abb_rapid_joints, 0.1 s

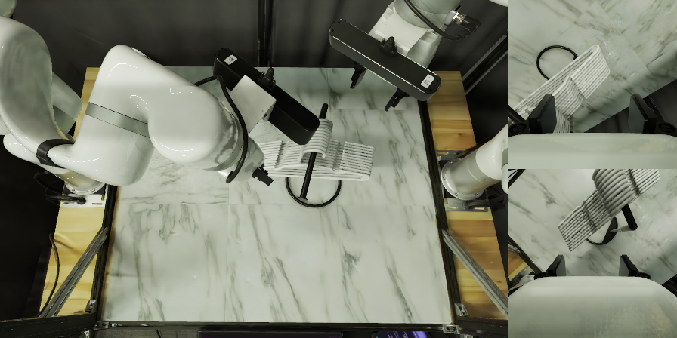R joints -14 -22 -71 14 89 -66, 39 -158 396, -20 10 -98, 65 76 -5, 68. L joints -21 -7 -84 19 88 -71, -86 87 391, 28 -15 -95, 65 75 7, 68. Camera -321 66 970, 34 0 -94, 1 -100 1
T_ROB_R: MoveAbsJ [-14.1,-21.6,-70.9,13.6,88.9,-65.8], vmax, fine, tool0;
T_ROB_R: g_MoveTo 68.4;
T_ROB_L: MoveAbsJ [-21.0,-7.1,-83.7,18.9,87.9,-70.8], vmax, fine, tool0;
T_ROB_L: g_MoveTo 68.0;

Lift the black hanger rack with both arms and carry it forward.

T_ROB_R: MoveAbsJ [-15.8,-13.8,-78.5,16.4,90.0,-78.5], vmax, fine, tool0;
T_ROB_R: g_MoveTo 59.6;
T_ROB_L: MoveAbsJ [-23.5,7.4,-100.2,22.6,92.2,-83.0], vmax, fine, tool0;
T_ROB_L: g_MoveTo 59.1;
